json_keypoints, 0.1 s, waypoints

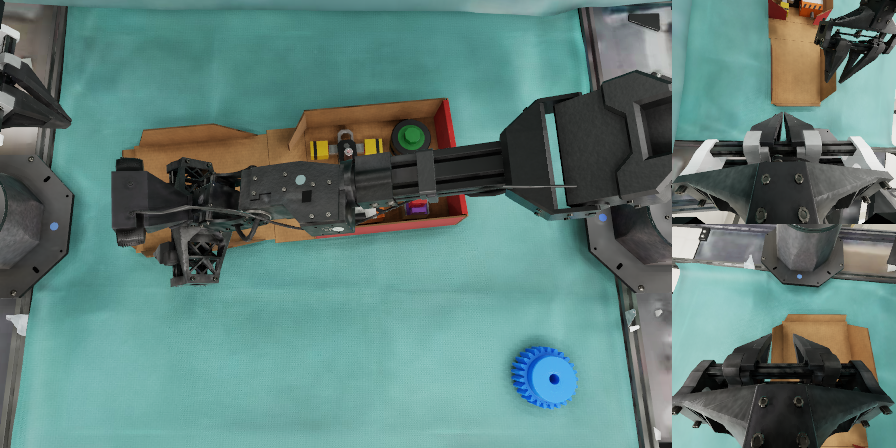R -26 224 81, -8 71 -70, 99 10 0, 35. L 112 341 145, -7 -55 -83, -98 -11 15, 0. Camera -140 10 680, 21 -2 -98, -1 -100 2
{"right": {"points": [-17.2, 138.6, 164.1, -53.8, 221.5, 80.7, 1.0, 227.1, 80.5]}, "left": {"points": [120.2, 406.7, 245.3, 102.1, 339.5, 147.0, 121.7, 341.7, 143.9]}}

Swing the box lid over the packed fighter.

{"right": {"points": [-27.2, 140.7, 156.0, -63.9, 224.0, 73.0, -8.2, 229.2, 72.5]}, "left": {"points": [120.4, 407.7, 244.9, 103.1, 339.6, 147.1, 122.7, 342.1, 143.9]}}
